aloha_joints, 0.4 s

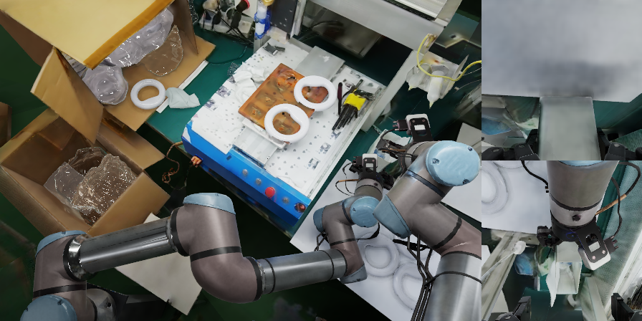R joints 64 -85 108 -143 -83 -9, 631 -421 272, 51 -10 -86, 23 97 2, 88. L joints 27 -17 44 -161 -52 -32, 705 -430 47, 80 -21 -56, 26 97 0, 64. Camera 186 -100 994, 39 11 -91, 28 -96 0
[0.466, -0.298, 0.765, -2.804, -0.903, -0.554, 0.73, 1.124, -1.482, 1.876, -2.488, -1.448, -0.165, 1.00]

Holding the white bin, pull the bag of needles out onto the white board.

[0.466, -0.298, 0.765, -2.804, -0.903, -0.554, 0.27, 1.177, -1.173, 1.742, -2.666, -1.495, -0.113, 1.00]
